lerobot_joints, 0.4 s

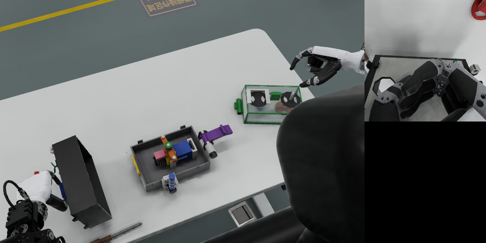R joints 59 -74 6 71 -51 21 23, 437 -354 243, 16 95 -28, 99 -16 0, 53, tips -69 106 189, -74 179 204, -73 119 151, -92 124 140, -112 129 130. L joints -70 51 33 -88 55 32 11, 437 306 98, 15 -59 -79, 99 13 9, 40, tips 48 109 185, 52 184 195, 53 126 143, 74 131 135, 94 134 126. Camera -26 173 968, 51 -22 -83, -39 -92 0
{"right_j1.pos": 58.8, "right_j2.pos": -74.0, "right_j3.pos": 6.4, "right_j4.pos": 71.4, "right_j5.pos": -51.5, "right_j6.pos": 21.3, "right_j7.pos": 22.7, "right_grip.pos": 57, "right_thumb_x.pos": -68.5, "right_thumb_y.pos": 105.6, "right_thumb_z.pos": 188.8, "right_index_x.pos": -74.0, "right_index_y.pos": 178.7, "right_index_z.pos": 204.2, "right_middle_x.pos": -72.7, "right_middle_y.pos": 119.1, "right_middle_z.pos": 151.2, "right_ring_x.pos": -92.2, "right_ring_y.pos": 123.7, "right_ring_z.pos": 140.1, "right_little_x.pos": -111.8, "right_little_y.pos": 128.6, "right_little_z.pos": 130.0, "left_j1.pos": -70.2, "left_j2.pos": 50.7, "left_j3.pos": 32.9, "left_j4.pos": -88.0, "left_j5.pos": 54.9, "left_j6.pos": 32.3, "left_j7.pos": 10.8, "left_grip.pos": 44, "left_thumb_x.pos": 48.4, "left_thumb_y.pos": 108.8, "left_thumb_z.pos": 185.1, "left_index_x.pos": 51.9, "left_index_y.pos": 184.1, "left_index_z.pos": 195.4, "left_middle_x.pos": 53.1, "left_middle_y.pos": 126.2, "left_middle_z.pos": 143.4, "left_ring_x.pos": 74.0, "left_ring_y.pos": 130.9, "left_ring_z.pos": 134.9, "left_little_x.pos": 94.4, "left_little_y.pos": 134.4, "left_little_z.pos": 126.3}

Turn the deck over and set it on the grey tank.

{"right_j1.pos": 58.8, "right_j2.pos": -74.0, "right_j3.pos": 6.4, "right_j4.pos": 71.4, "right_j5.pos": -51.5, "right_j6.pos": 21.3, "right_j7.pos": 22.7, "right_grip.pos": 61, "right_thumb_x.pos": -68.5, "right_thumb_y.pos": 105.8, "right_thumb_z.pos": 188.7, "right_index_x.pos": -74.1, "right_index_y.pos": 178.1, "right_index_z.pos": 204.3, "right_middle_x.pos": -72.7, "right_middle_y.pos": 119.1, "right_middle_z.pos": 151.2, "right_ring_x.pos": -92.2, "right_ring_y.pos": 123.7, "right_ring_z.pos": 140.1, "right_little_x.pos": -111.8, "right_little_y.pos": 128.6, "right_little_z.pos": 130.0, "left_j1.pos": -67.4, "left_j2.pos": 51.7, "left_j3.pos": 30.7, "left_j4.pos": -93.0, "left_j5.pos": 51.4, "left_j6.pos": 39.7, "left_j7.pos": 17.7, "left_grip.pos": 0, "left_thumb_x.pos": 48.4, "left_thumb_y.pos": 108.8, "left_thumb_z.pos": 185.1, "left_index_x.pos": 52.0, "left_index_y.pos": 183.9, "left_index_z.pos": 195.4, "left_middle_x.pos": 53.1, "left_middle_y.pos": 126.2, "left_middle_z.pos": 143.4, "left_ring_x.pos": 74.0, "left_ring_y.pos": 130.9, "left_ring_z.pos": 134.9, "left_little_x.pos": 94.4, "left_little_y.pos": 134.4, "left_little_z.pos": 126.3}
